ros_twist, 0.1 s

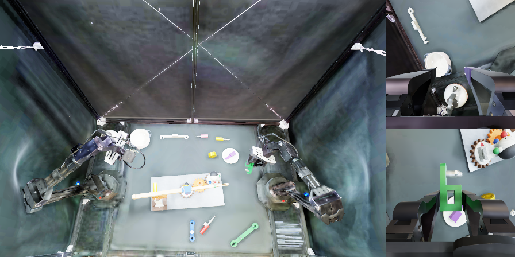R 118 -309 142, -17 49 -85, 20 86 46, 28. L 141 317 265, 24 -25 -94, -85 41 -33, 43. Camera -232 12 1256, 45 -1 -90, 1 -100 2

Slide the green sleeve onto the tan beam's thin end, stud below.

right_twist: {linear: {x: -0.083, y: 0.057, z: 0.066}, angular: {x: 0.53, y: -0.95, z: 1.08}}
right_gripper: {position: 0.000}
left_twist: {linear: {x: 0.000, y: 0.000, z: 0.000}, angular: {x: 0.00, y: 0.00, z: 0.00}}
left_gripper: {position: 0.044}
